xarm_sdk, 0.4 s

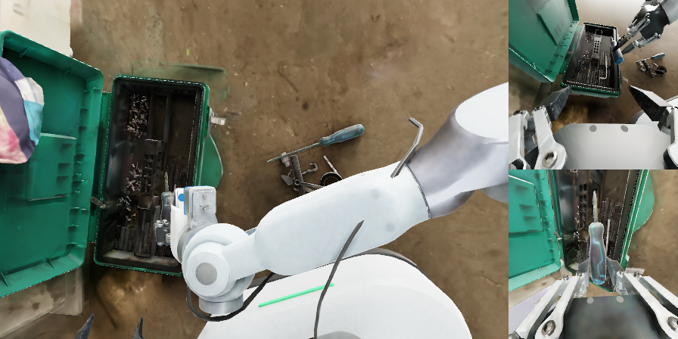R 263 201 224, 20 55 -81, -26 -76 -59, 31. L 127 332 294, 72 -26 -64, -34 -94 0, 101. Camera 284 -100 849, 4 14 -99, -34 -93 -15
right.set_servo_cartesian([262.7, 201.3, 223.9, -143.8, -0.6, -19.2])
right.set_gripper_position(263)
left.set_servo_cartesian([127.2, 332.4, 294.2, 179.8, -49.9, -19.5])
left.set_gripper_position(850)

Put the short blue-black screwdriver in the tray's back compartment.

right.set_servo_cartesian([285.9, 305.7, 219.4, -130.8, 3.0, -23.2])
right.set_gripper_position(134)
left.set_servo_cartesian([127.3, 332.2, 293.9, 179.8, -49.9, -19.5])
